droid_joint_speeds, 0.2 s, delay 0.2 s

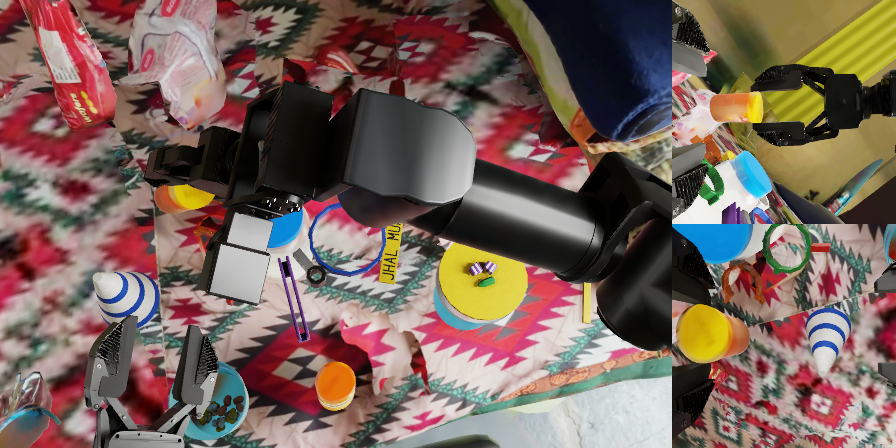R joints -52 -21 58 -105 45 -3 75, 469 101 230, 32 46 -83, 27 79 55, 51. L joints 6 68 -60 -120 -10 -11 59, 330 162 198, 92 -36 12, -22 -77 -60, 61. Camera 158 6 865, 34 -8 -94, -23 -97 0

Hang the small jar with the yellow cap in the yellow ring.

[-0.12, -0.02, -0.02, 0.24, -0.11, -0.25, -0.09, 0.89, 0.02, 0.02, -0.01, -0.01, -0.01, 0.00, 0.02, 0.25]
